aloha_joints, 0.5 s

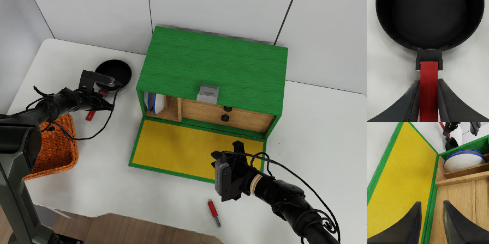R joints 19 86 -33 -73 -35 -19, 298 -80 168, 45 74 -50, 61 15 78, 24. L joints 9 118 -67 -37 12 50, 477 334 36, 53 -7 -85, -13 -99 0, 18. Camera 12 -48 990, 42 8 -91, 20 -98 0
[0.153, 2.061, -1.178, -0.654, 0.217, 0.870, 0.18, 0.331, 1.500, -0.577, -1.272, -0.619, -0.340, 0.24]

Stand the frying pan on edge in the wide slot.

[0.146, 1.898, -1.271, -0.300, 0.467, 0.511, 0.00, 0.180, 1.531, -0.572, -1.386, -0.746, -0.671, 0.24]
